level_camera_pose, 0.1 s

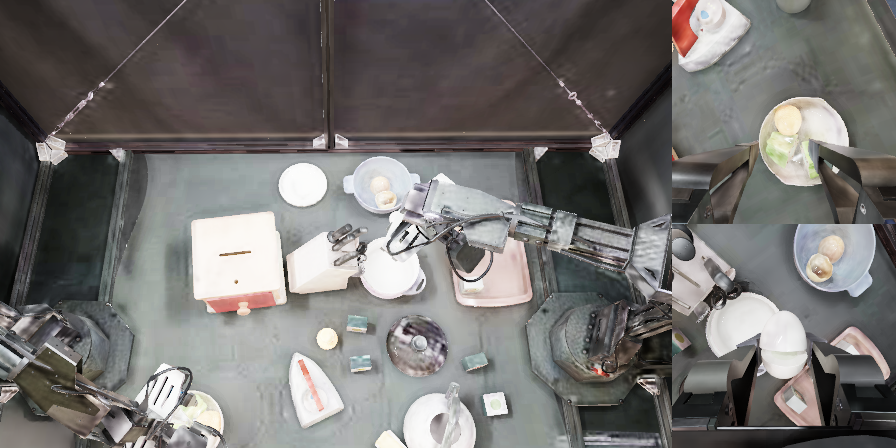R 125 871 358, -6 97 23, 63 -14 76, 33. L -233 930 48, 34 94 -1, -42 14 -90, 42. Camera 1036, 1 92 38, 100 -1 0
R531718340494597523563486576033 L442732262534594499458514410042

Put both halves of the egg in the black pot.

R533728332495596528544477587000 L441741262532595500456515411043
